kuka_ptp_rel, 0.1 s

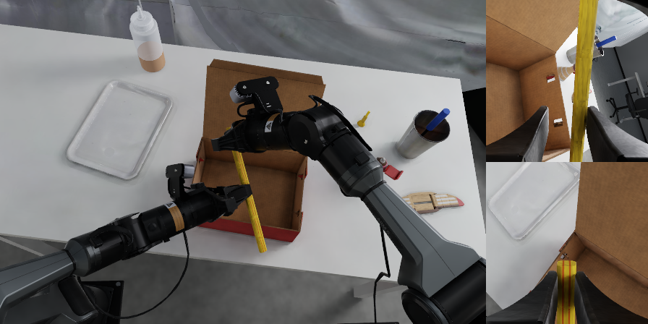R joints 31 103 -91 17 50 4, 328 48 245, 29 54 -79, 56 -76 -32, 13. L joints -45 74 -26 22 -25 -80, 242 24 183, 59 -74 -32, -21 -53 82, 31. Camera -2 14 851, 42 2 -91, 14 -99 5

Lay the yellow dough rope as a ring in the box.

R: GRIP(0.0)
L: PTP_REL {A1 -0.05, A2 -0.03, A3 0.03, A4 -0.09, A5 0.01, A6 0.07}
L: GRIP(31.7)
